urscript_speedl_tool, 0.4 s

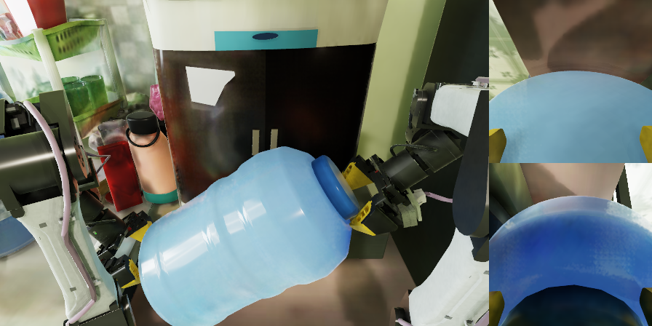R 185 362 442, -69 72 8, -6 5 -100, 94. L -224 503 448, 58 81 -5, 2 5 100, 94. Camera 645, -2 52 86, 100 3 0

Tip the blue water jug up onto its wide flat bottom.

speedl(in_tool([0.005, -0.009, -0.022, 0.04, 0.22, -0.03]), a=5) # right
rq_move(0) # right
speedl(in_tool([0.016, 0.015, 0.031, -0.04, 0.09, 0.04]), a=5) # left
rq_move(0) # left
